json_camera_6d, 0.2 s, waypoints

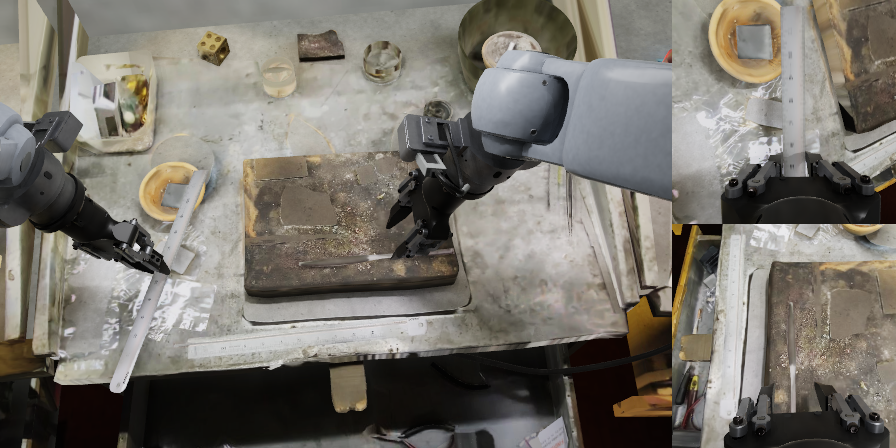R 76 21 827, -34 44 83, -9 -90 43, 45. L -240 61 845, 38 47 80, 90 1 -44, 26. Camera 843, -4 -43 -90
{"right": {"position": [0.076, 0.021, 0.827], "rotation": [-0.934, -0.074, -0.349, -0.091, -0.897, 0.432], "gripper": 0.045}, "left": {"position": [-0.240, 0.061, 0.845], "rotation": [0.215, -0.883, 0.417, 0.898, 0.011, -0.440], "gripper": 0.026}}

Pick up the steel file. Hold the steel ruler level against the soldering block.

{"right": {"position": [0.079, 0.019, 0.818], "rotation": [-0.933, -0.073, -0.353, -0.093, -0.897, 0.432], "gripper": 0.045}, "left": {"position": [-0.226, 0.057, 0.844], "rotation": [0.222, -0.883, 0.414, 0.898, 0.020, -0.440], "gripper": 0.000}}
